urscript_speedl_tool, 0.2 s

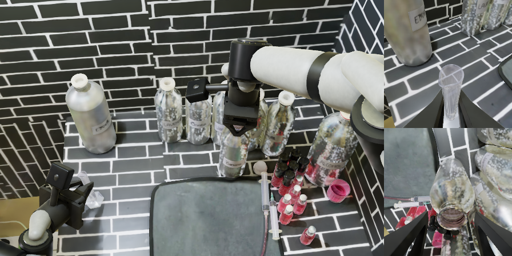R 98 704 493, 0 100 -1, 14 1 99, 51. L -232 810 399, 41 43 81, 89 0 -45, 14. Camera 904, 0 83 56, 100 0 0

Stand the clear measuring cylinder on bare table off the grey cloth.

speedl(in_tool([0.000, 0.001, 0.010, 0.00, 0.00, 0.00]), a=5) # right
rq_move(107) # right
speedl(in_tool([-0.023, -0.009, 0.005, 0.00, 0.00, 0.00]), a=5) # left
rq_move(232) # left
